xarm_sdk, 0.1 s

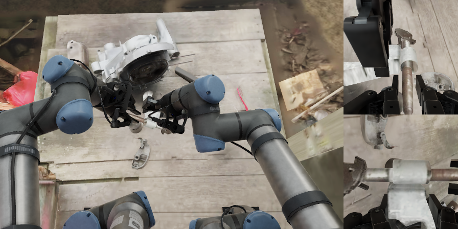R 381 70 179, 10 56 -82, 14 81 57, 54. L 352 121 215, -8 -51 -86, -98 18 -1, 25. Camera 72 1 979, 35 0 -94, 0 -100 0
right.set_servo_cartesian([381.1, 69.9, 178.6, 145.4, -0.1, 170.0])
right.set_gripper_position(522)
left.set_servo_cartesian([352.2, 121.0, 214.7, -179.1, -30.8, -100.8])
left.set_gripper_position(246)

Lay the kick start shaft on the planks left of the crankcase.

right.set_servo_cartesian([381.1, 69.9, 178.6, 145.3, -0.2, 170.0])
right.set_gripper_position(136)
left.set_servo_cartesian([350.0, 112.8, 201.7, -179.2, -30.9, -100.9])
